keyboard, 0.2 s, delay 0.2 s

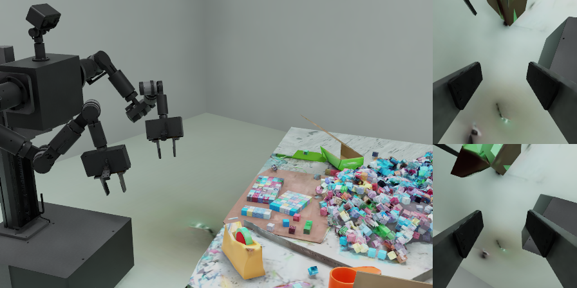R -369 805 1715, 22 97 0, -97 22 8, 56. L -214 815 2092, 11 91 -40, -99 13 4, 57. Base. Head 0 32. Camera 853, 0 34 94, 100 0 0

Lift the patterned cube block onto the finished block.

R> a7 r21 w34 i8 e10 j2 x9 L> a18 r25 s30 i5 e11 j2 x10 B 0 0 0.1
